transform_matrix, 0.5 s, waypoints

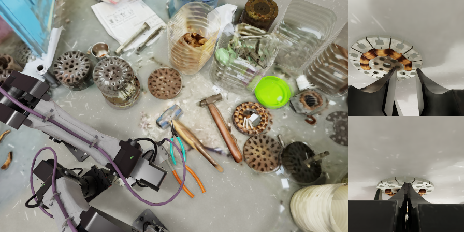R 14 18 16, 21 -2 -98, 14 99 1, 0. L 52 -18 18, -1 2 -100, -16 -99 -2, 30. Camera 114 -167 799, 23 24 -94, 72 -70 0
right matrix: -0.966 0.143 0.213 0.014 0.141 0.990 -0.024 0.018 -0.214 0.007 -0.977 0.016; gripper: 0.000
left matrix: 0.986 -0.164 -0.014 0.052 -0.164 -0.986 0.022 -0.018 -0.018 -0.019 -1.000 0.018; gripper: 0.030

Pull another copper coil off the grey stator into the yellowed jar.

right matrix: -0.966 0.144 0.216 0.015 0.137 0.990 -0.046 0.015 -0.220 -0.015 -0.975 0.006
left matrix: 0.987 -0.157 -0.013 0.055 -0.157 -0.988 0.013 -0.021 -0.014 -0.011 -1.000 0.014; gripper: 0.000
